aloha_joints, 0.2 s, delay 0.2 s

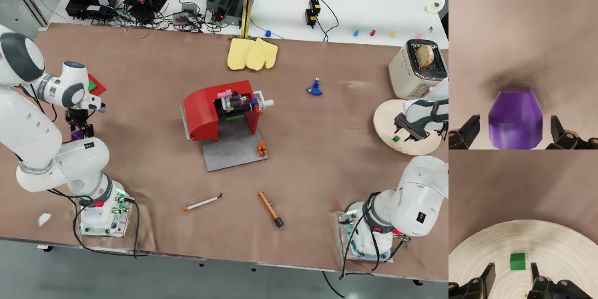R joints -118 10 87 -154 -30 153 -135, 370 -712 76, 0 -6 -100, 73 68 -4, 44. L joints 28 3 -5 -157 35 140 22, 252 710 39, -39 25 -89, -49 -87 -2, 85. Camera -283 28 1110, 44 3 -90, 9 -100 1
[0.493, 0.056, -0.095, -2.740, 0.612, 2.436, 0.387, 1.00, -2.067, 0.174, 1.520, -2.686, -0.531, 2.664, -2.360, 0.51]

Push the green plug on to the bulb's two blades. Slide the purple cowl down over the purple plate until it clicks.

[0.492, 0.048, -0.092, -2.743, 0.611, 2.428, 0.391, 1.00, -2.146, 0.167, 1.588, -2.717, -0.577, 2.732, -2.361, 0.52]
